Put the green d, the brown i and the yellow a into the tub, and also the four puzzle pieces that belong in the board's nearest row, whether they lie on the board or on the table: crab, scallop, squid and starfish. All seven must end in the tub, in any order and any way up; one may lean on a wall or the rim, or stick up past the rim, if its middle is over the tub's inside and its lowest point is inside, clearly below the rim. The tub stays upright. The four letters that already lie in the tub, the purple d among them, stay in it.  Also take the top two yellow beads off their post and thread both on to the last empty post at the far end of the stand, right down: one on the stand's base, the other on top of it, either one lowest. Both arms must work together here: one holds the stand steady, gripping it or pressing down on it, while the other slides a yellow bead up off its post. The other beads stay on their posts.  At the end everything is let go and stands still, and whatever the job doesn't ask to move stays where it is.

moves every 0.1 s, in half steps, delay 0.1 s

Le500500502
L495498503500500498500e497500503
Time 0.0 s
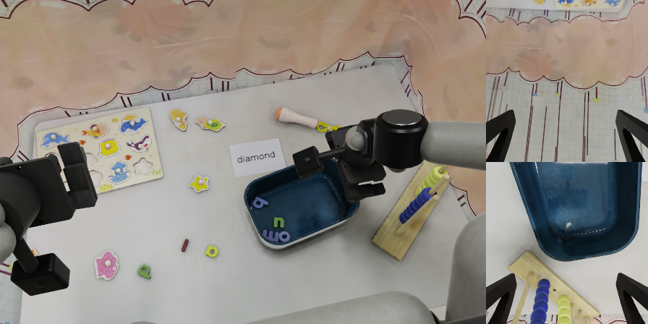C562 R551676334502600500481501598089e613588293 L444604307488564576402505480089e423621212

L492502510499498496500e496500507
L491502514498498491500e493498513
L486500519498498491500e490498516
L483500523498496489500e488496520
L481500529496496489500e487496522
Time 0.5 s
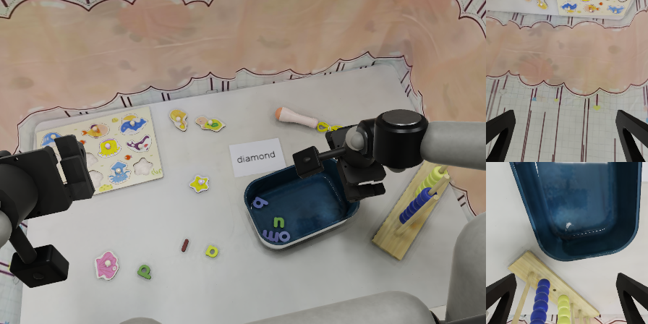C562 R551676334502600500481501598089e613588293 L442607309491567574403510480089e422621214

L481502531495496487500e484494527
L480502535495496487500e483492529
L482504537495494487500e483490531
L483506539492494488500e483488533
L485508540490496488500e482484535
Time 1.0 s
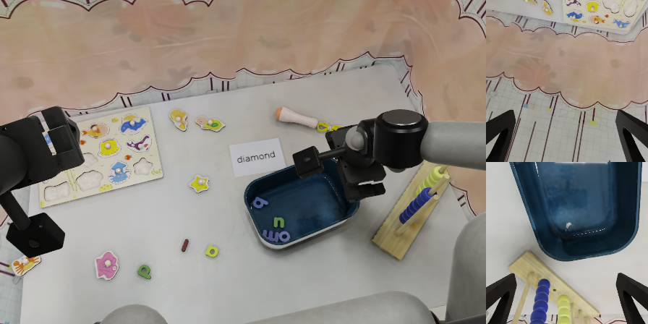C562 R551676334502600500481501598089e613588293 L438611319498574567406521475089e418619222

L485510540488496487500e482482535
L485512540486494487500e484482535
L490514539486494489500e484480535
L492514537486494489500e486476534
L492518535484494490500e486474534
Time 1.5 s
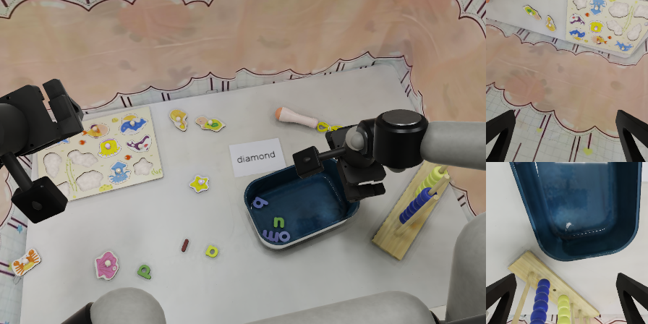C562 R551676334502600500481501598089e613588293 L436617327505582557409528469089e414615229

L495522532483494492500e489472532
L498520528483494494500e489472530
L499522524481494494500e491470531
L498524518480494496500e492468527
L499522514480494498500e495466523
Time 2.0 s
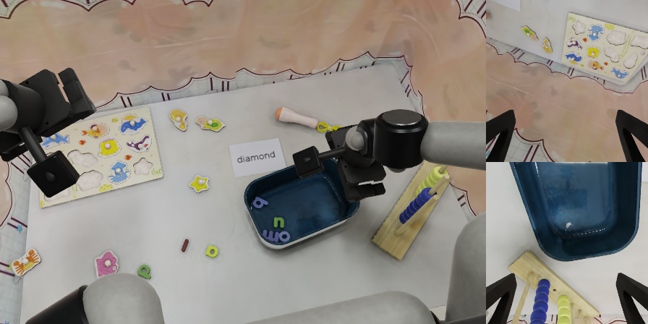C562 R551676334502600500481501598089e613588293 L437627334511591539413528459089e412609238

L500526508478494497500e495466521
L501526504480492500500e498468520
L500524500481492502500e499468516
L501526494479494502500e499468514
L498526491479494502500e501468513
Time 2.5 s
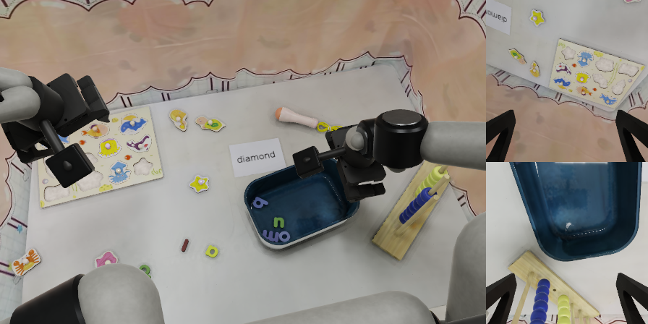C562 R551676334502600500481501598089e613588293 L440637333512597519415520450089e411601242

L496522489483494504500e502470509
L497518487485494505500e503472505
L498520483483494504500e503474505
L496520483485494505500e503476503
L493514484487494505500e504478501
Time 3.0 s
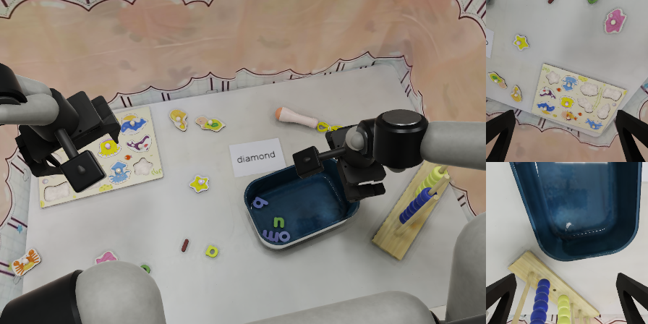C562 R551676334502600500481501598089e613588293 L441644328509599504417510445089e411596244

L493512484489494504500e504480501
L493510486491496504500e502484500
L494508489493496503500e502486500
L495506493495496503500e502490500
L495502497e502492500
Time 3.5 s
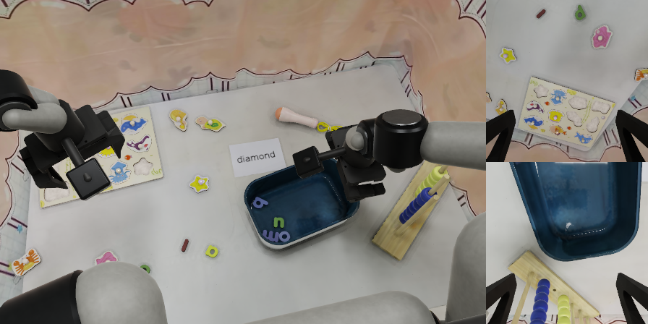C562 R551676334502600500481501598089e613588293 L441648324507600495418503443089e412592244

L496498501e502496500
L496498501
hold
hold
hold
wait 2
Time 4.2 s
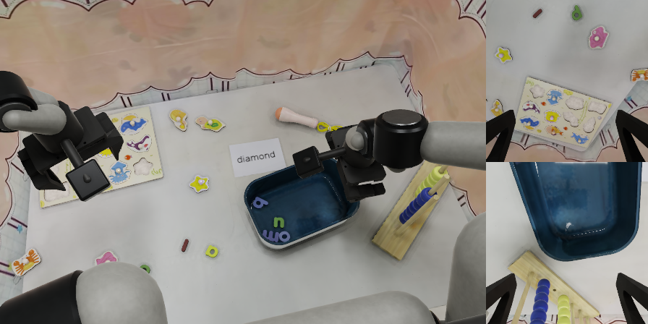C562 R551676334502600500481501598089e613588293 L440648324506600494419501442089e412591244

hold
hold
R483504494500494500460 L483518494499490504460
R466506488500488500460 L464534488503480507460
R434516475500476502467 L442558475501468513460
R413520469500470502487 L430574464501462515474
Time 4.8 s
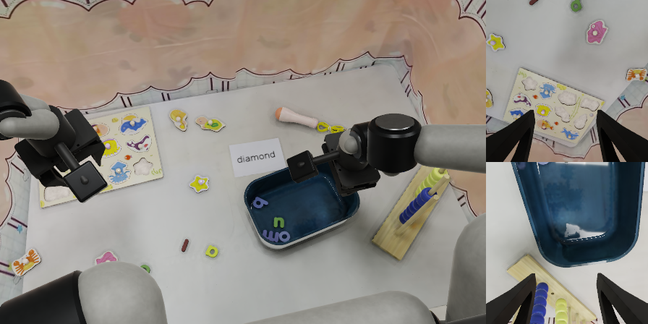C562 R545677332502600500473500596042e609591297 L433653323502600498428500431039e413586241

R388526459498462502500e432528567 L421584458502456517490
R376528461500458500500e414528575 L417586457502454519500
R365524462503454503500 L417584459502456519500
R363524462503454503500 L421586460504456517500
R369530453500454502500 L423586461505454515500
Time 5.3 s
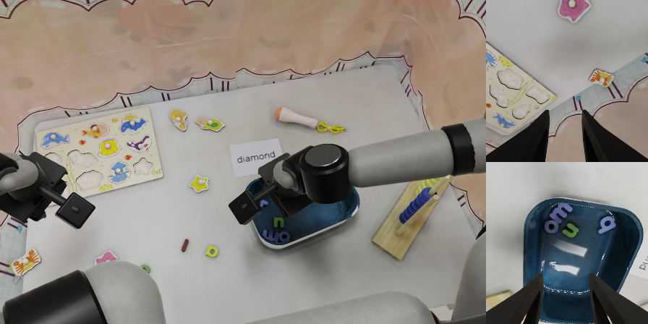C562 R518684323501600500444500583041e593598310 L413671316487599501459495409028e415578237

R367530453500452502500 L423586461505454515500
R369532451500452502500 L422588463504454517500
R374540450500454502500 L422590463505454515500
R413562465498460502500 L453596471504458511500
R455584474498464500500 L472598478504462511500
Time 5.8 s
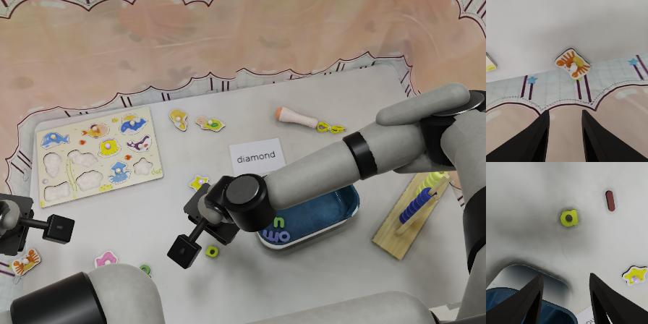C562 R488693314499600501417499555041e568608319 L392691307470596498500498400028e413586238

R492578490498476498500 L500582490501474504500
R497558493500482500500 L507562495502480502500
R491524494499490504500 L506530501502490500500
R493508494 L505510503
R498502498 L502504500
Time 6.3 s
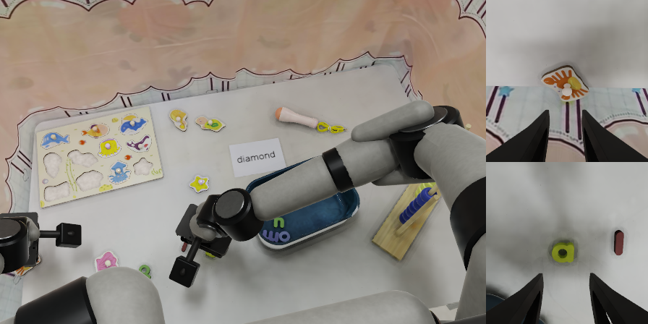C562 R485707312500600500409500541041e562615319 L390705305466594494519501402028e412602238

hold
hold
hold
L502502498
L504502499
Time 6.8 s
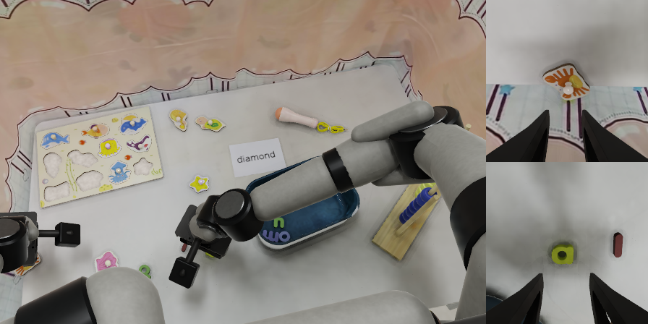C562 R485707312500600500408500540041e562615319 L389705305466594494519501402028e412602238

hold
hold
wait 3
R501510496
R503522495500498500500
R506532493
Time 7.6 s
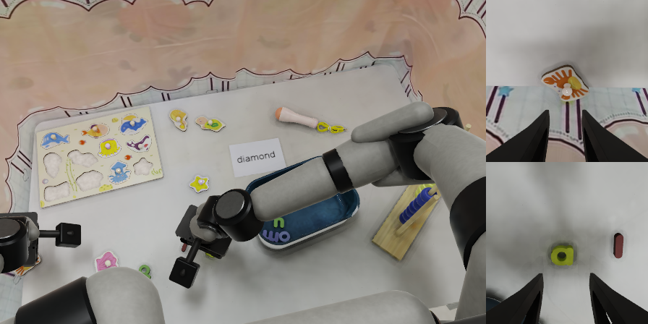C562 R485709312500600500409500541041e562616318 L390705305466594494519500402028e412603238

R503534488
R498530491
R497526493
R497516495
R497510495
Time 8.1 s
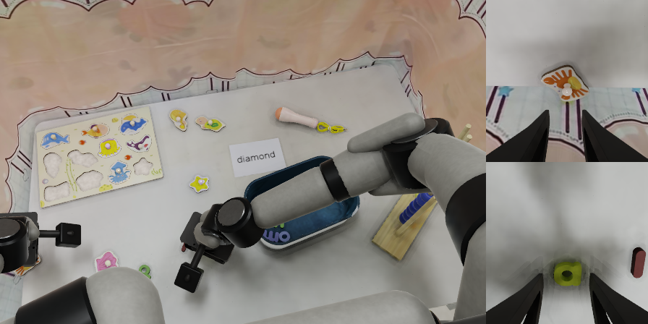C562 R486716311500600500409500540041e562620317 L390705305466594494519500402028e412603238

R497504495
hold
R498502498502498500477
R498502498502498500477
R498502498500498500489
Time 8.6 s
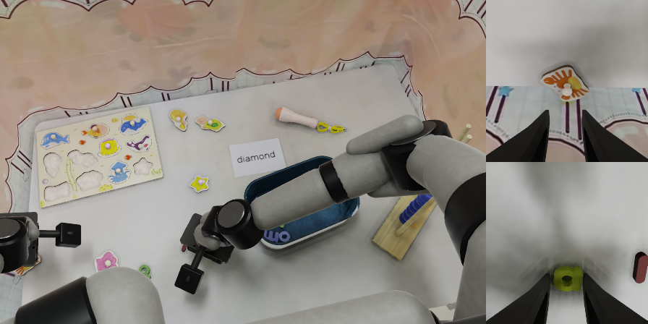C562 R486717311500600500408500540026e561620317 L390705305466594494519500402028e412603238

R500502498500500498495
R500490498500500498495
R500480498500500500495
R502462498500500500505
R503450505
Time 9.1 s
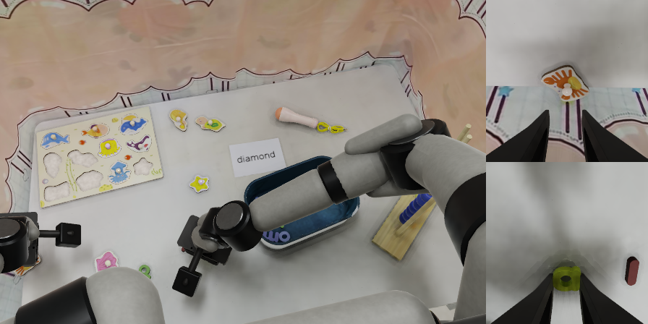C562 R484714309498600500408499538023e561620317 L390705305466594494519500402028e412603238

R508454510
R506458511
R506476510
R504490509
R505496507
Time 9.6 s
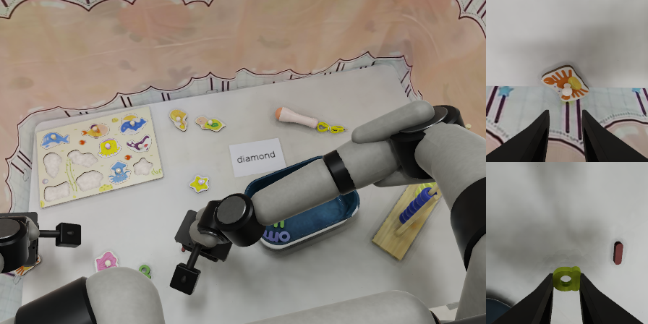C562 R485706309499600500407499538023e563614319 L390705305466594494519500402028e412603238

R505496507
R505496507
R505496507
R503496507
R502496502
hold
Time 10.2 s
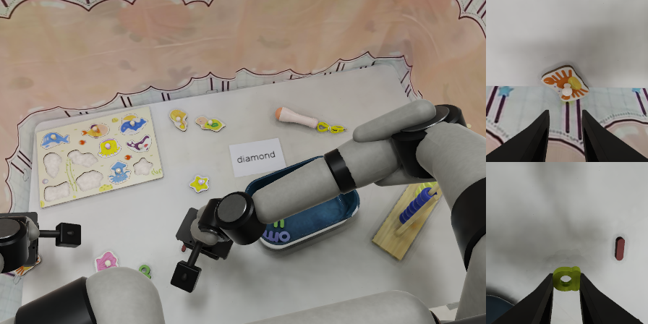C562 R485706310499600500408499539023e563614319 L390705305466594494519500402028e412603238

hold
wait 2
R507486506
R514472509
R532452523500502500500
R547440531
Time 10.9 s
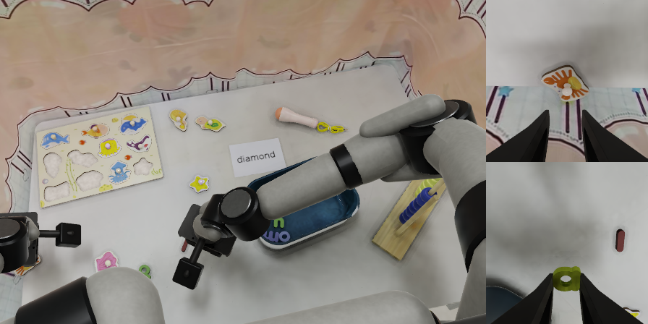C562 R488700311499600500408499540023e568609318 L390705305466594494519500402028e412603238

R575450549502504498500
R599466560
R616486568500506498500
R615496572502506500500
R611500571502506502500
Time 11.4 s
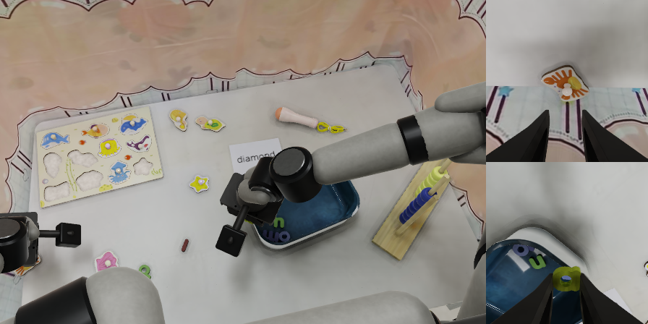C562 R509693323501600500409501542023e585597315 L390705305466594494519500402028e412603238

R614502570
R616502576502508500500
R615502572502508498500
R592536557
R569568542502504500500
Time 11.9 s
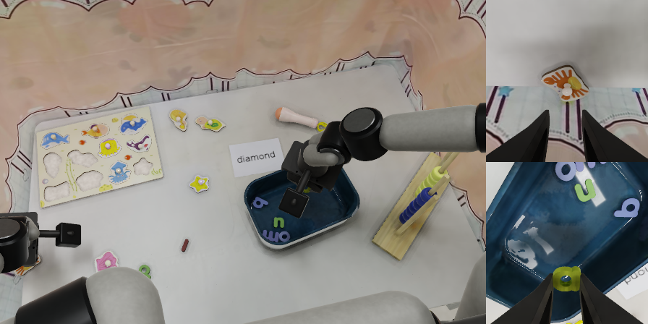C562 R539694343501600501412500547023e599591306 L390705305466594494519500402028e412603238

R532584511
R502582492
R482566488497496503500
R485554493
R492528500500498502515
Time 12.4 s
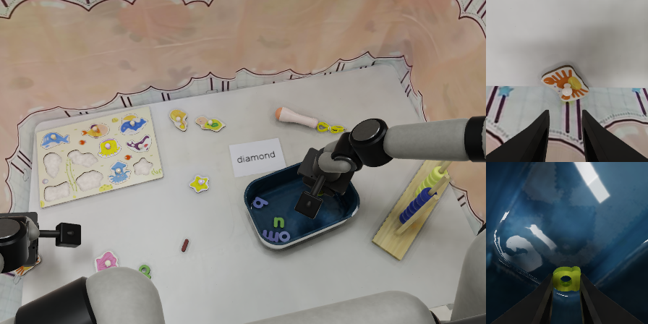C562 R544710344501600500412501548023e598598307 L390705305466594494519500402028e412603238

R490512498500498502515
R490504500502498502510
R492504498
R492504498
R494504499
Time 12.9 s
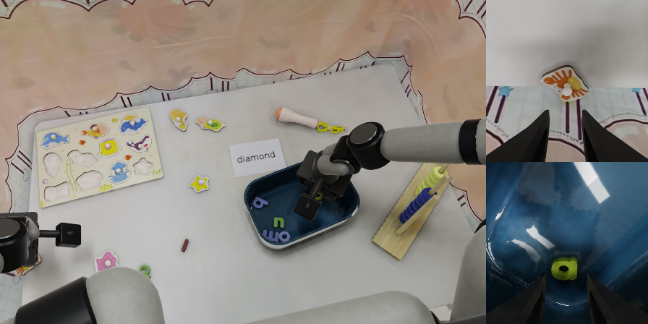C562 R544712344501600500412500548036e597600308 L390705305466594494519500402028e412603238

R495504497
R497502497
hold
hold
R500484500
R500466500
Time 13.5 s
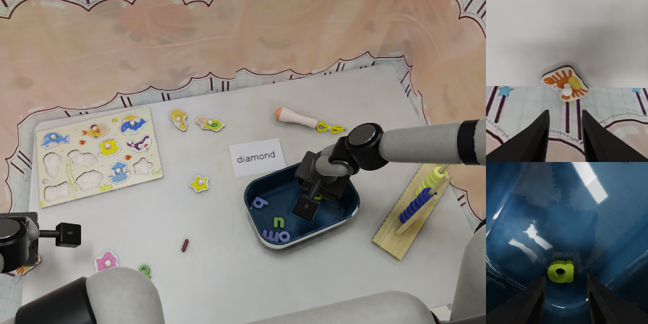C562 R542712344500600500412500547036e598598308 L390705305466594494519500402028e412603238

R498434502500502500500
R509414504
R474416509500506498492
R436426513500506498492
R390456515500504500495
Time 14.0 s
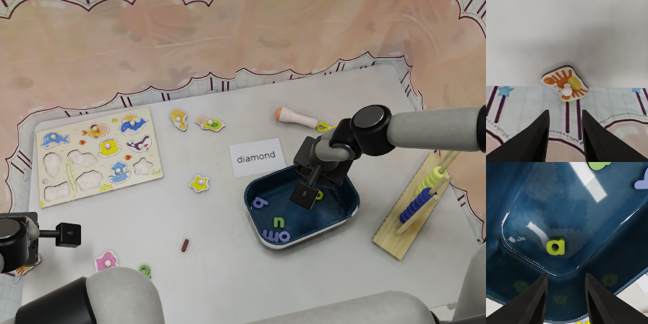C562 R537696345500600500414500551028e596593308 L390705305466594494519500402028e412603238

R366480514
R363496509498502500500
R370504505
R370504506498502502500
R367504508498502502500
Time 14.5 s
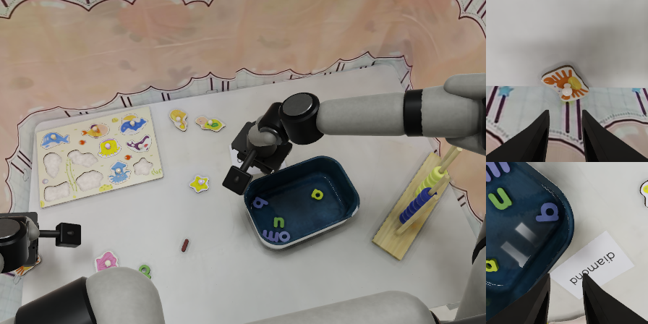C562 R507693349500600501415499552028e581600317 L390705305466594494519500402028e412603238

R370510505498502500500
R370514506498502500500
R400534501
R429554497498502500500
R469556493
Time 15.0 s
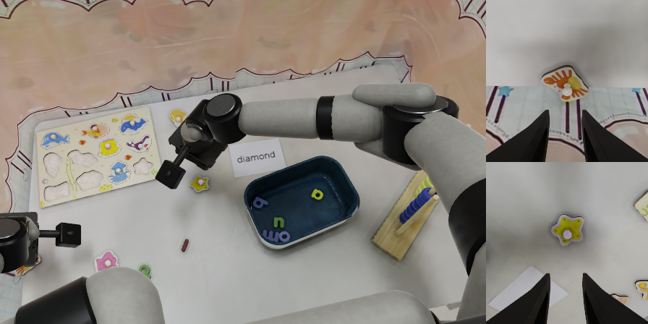C562 R477699353500600501416499555028e557611321 L390705305466594494519500402028e412603238

R492548492
R497522495
R498506500
R497500497
hold
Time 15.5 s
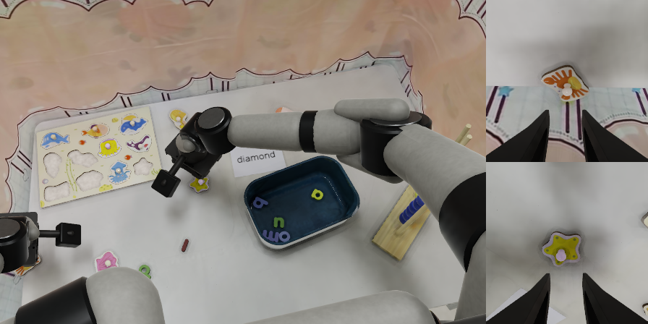C562 R476706352500600500417500556028e552617320 L390705305466594494519500402028e412603238

hold
hold
R503510497
R506520493
R506530491
R506536489
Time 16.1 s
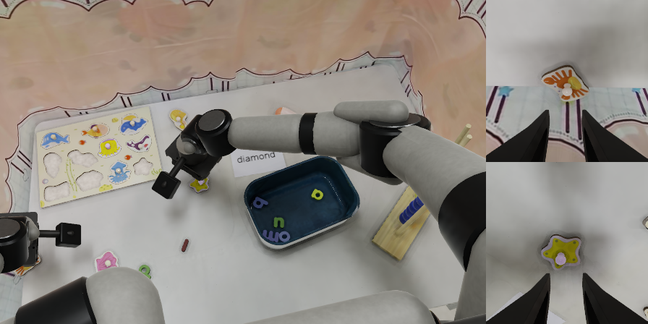C562 R476708352500600500417500556028e552618319 L390705305466594494519500402028e412603238

R504532493
R501528494
R498518498
R499512496
R497504497
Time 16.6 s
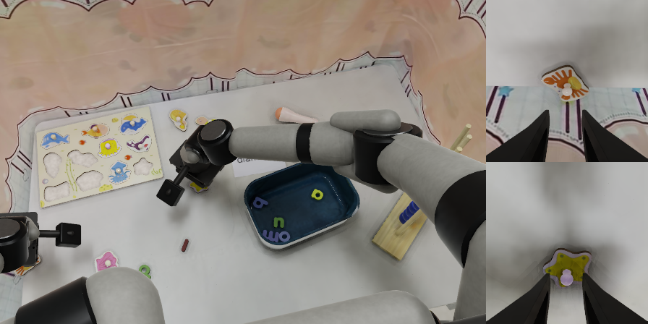C562 R477714351500600500417500556028e551621318 L390705305466594494519500402028e412603238

hold
R498502498500500500479
R500502500500500500479
R500502500500500500491
hold
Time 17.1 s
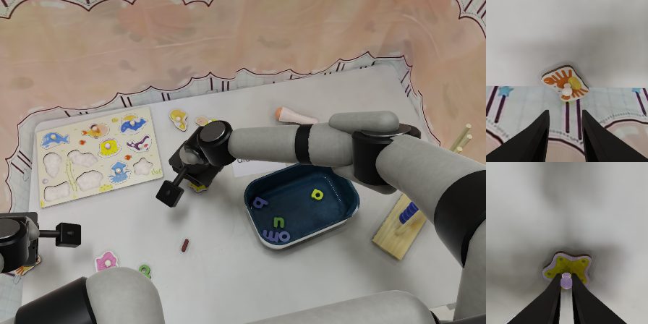C562 R477715351500600500417500556010e550621318 L390705305466594494519500402028e412603238

R502490500
R502478498
R502462498
R509452506
R512456509
R511462506
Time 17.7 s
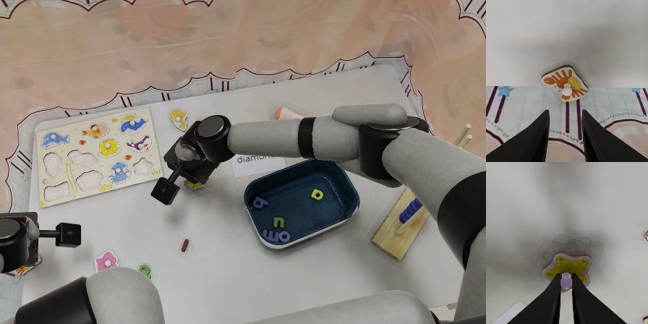C562 R475706350499600500416499554010e552618319 L390705305466594494519500402028e412603238

R509478504
R509490504
R509498504
R509498504
R508498502
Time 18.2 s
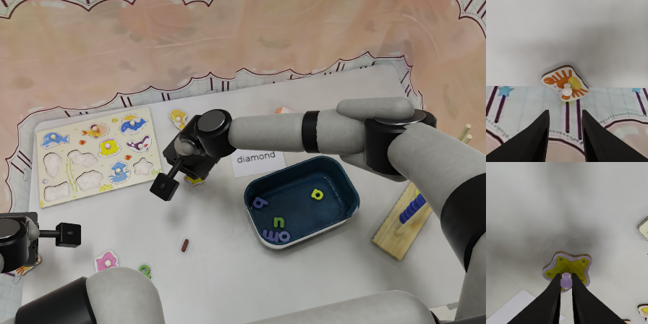C562 R475704350499600501416499554010e553616320 L390705305466594494519500402028e412603238

R508498502
R505498503
hold
hold
hold
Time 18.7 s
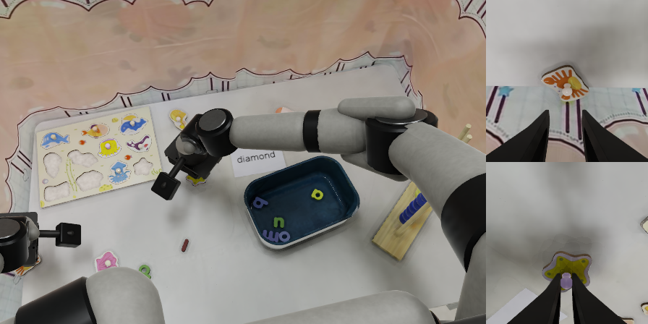C562 R477704350500600500416500555010e555614320 L390705305466594494519500402028e412604238

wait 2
R511488496500502500495 L498512498
R524476495500504500506 L498522498
R550458495500508500500 L497534495
R569448493500510498500 L497536497
R600454491502512498500 L492532498
R621464488502512498500 L494526499
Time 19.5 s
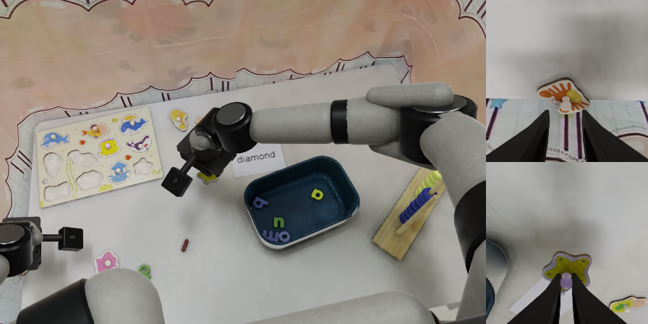C562 R486694347499600500419499559010e566608320 L389711304466594494519500402028e412608238

R638488485500514498500 L494518499
R640500487502516498500 L496512499
R637502483502516498500 L496506499
R633502480500516498500
R633500482502516500500 L500502502500500500495
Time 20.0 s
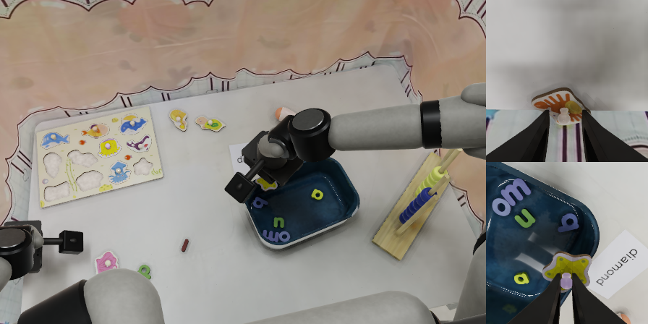C562 R518691341500600500427500568010e590597312 L388714304467594493519500402028e412611238

R633502480502514500500 L500502502500500500495
R613532480500514500500 L500502502500500500492
R591558487500514500500 L500502500500500500492
R543576489500508502500 L500502498500500500492
R515582489498506500500 L500500500500500500492
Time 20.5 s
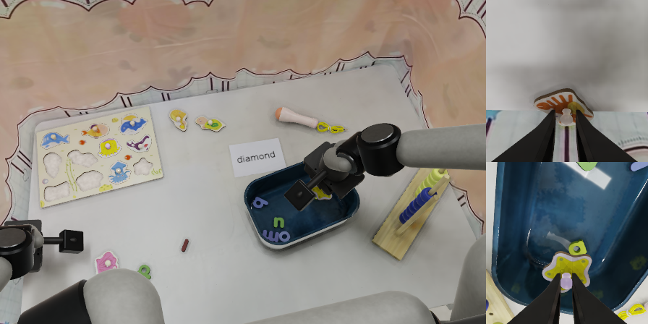C562 R545698338500600501436500577010e605592301 L388715304467594494519500402016e412611238

R499568496 L500488500500500500493
R485554495 L500476500
R489530502502498502515 L510460502
R493512505502498502515 L515448507
R490502506503498503510 L517450508
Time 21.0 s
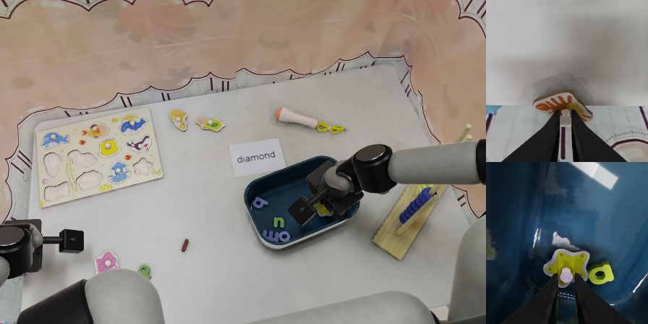C562 R548710335501600498438502579019e603600303 L390711304468594493519500402010e412608238

R492500508 L514458503
R493502505 L509476498
R493502505 L500490498
R495502503 L499498496
R498502502 L501498496
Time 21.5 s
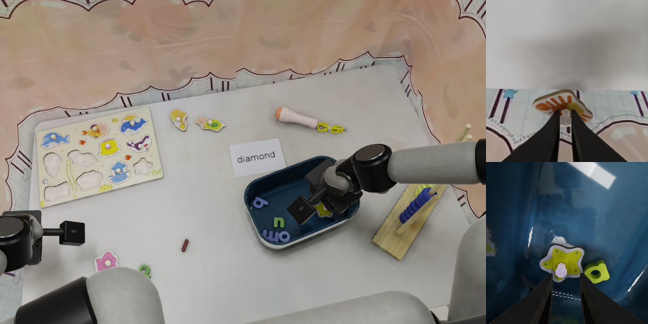C562 R547710336500600500438500578024e603600303 L392704306467594495518501402010e412602238

R498500502 L501498496
L501500496
hold
hold
hold
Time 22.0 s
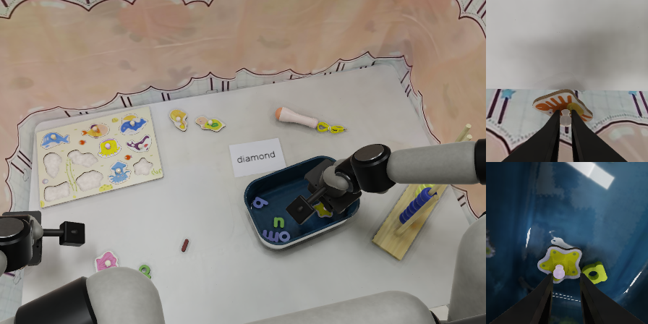C562 R547711336500600500438500578024e603600304 L392704305467594494519500402010e412602238

R502482500499508494500 L526494504498502498495
R502466500501516486500 L553492510499504496495
R498436498503526478500 L586486521501510494495
R495420495502532474500 L599484526501510494506
R516422503500536471500 L618482530502512492500
R533430517502536472500 L626484533502512490500
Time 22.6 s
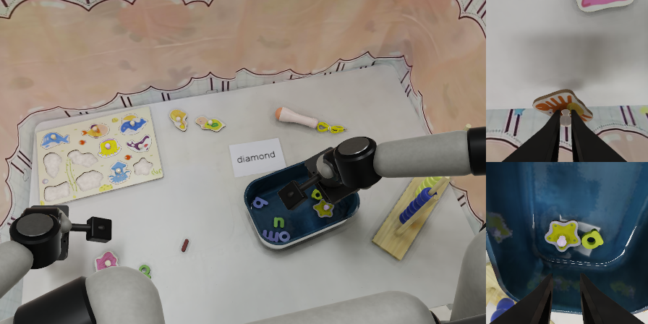C562 R548696338520598501460508591024e599596306 L412700308470595494513498401009e412605239

R557460529502538470500 L632484533503512488500
R570484538503538468500 L630484532503512488500
R577498539501540467500 L634482533503512488500e518558531
R572502534501540469500 L631480537503510488500e523550546
R572500536502538470500 L627470548506512491500
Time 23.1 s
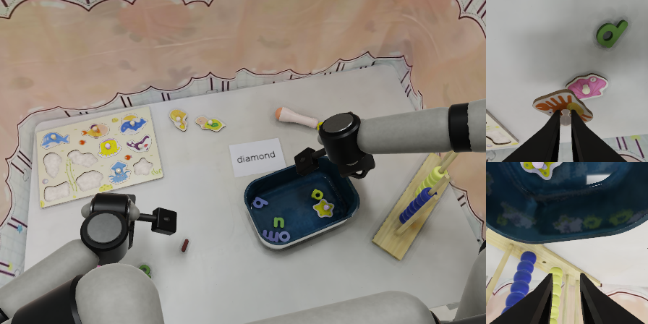C562 R564691347542590493493511599024e593594310 L442698312478597494503495400009e415618242

R572502536501538469500 L617468554508510492500
R572502538501538467500 L631478537503512488500
R569500540503538468500 L629480536502512490500e539520586
R568502535502538470500 L630476543504512491500e541492605
R568504537502538470500 L624470550508512492500
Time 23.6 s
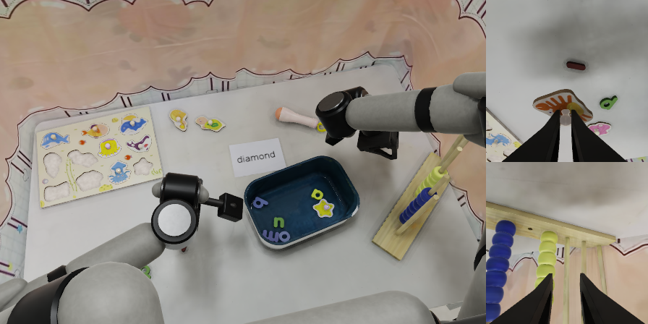C562 R584691358561576477531504595024e581598316 L474693319486599496494495400009e424628258

R571516522500532473500e431544516 L628474552508512490500
R568526509500524480500e441548508 L635486540505512489500e569504595
R550530495498512491500 L636492534502512490500e579506589
R539530488 L637492540504514491500
R521522486 L614524533505512489500
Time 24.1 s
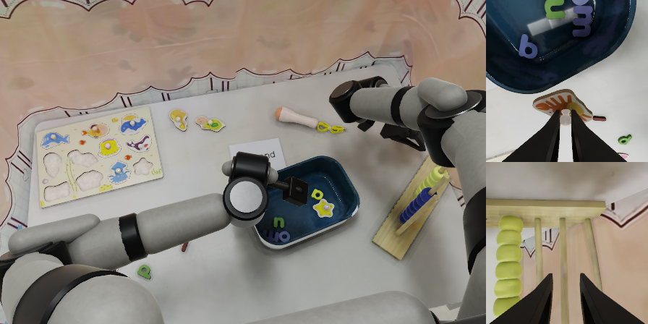C562 R601694363567565464551495586024e569607319 L505690328493600499484498401009e438629280

R514506491 L590560520501512488500
R511498496 L550580505498510491500e536530506
R507498497 L518576502499506494500e516514499
R507498497 L505554507
R507498497 L503546507
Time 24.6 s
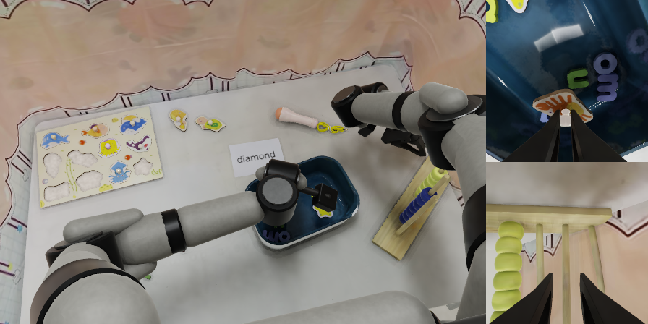C562 R602696362567565464551496586024e570609319 L518706332499600500476500403009e450636284

R505500497e492496500 L506528501500500498515
R502500498e489496502 L509506506500500498515
R501496504 L508496510503500497510
R490498506 L508496508
R493502503 L505498507e503494505
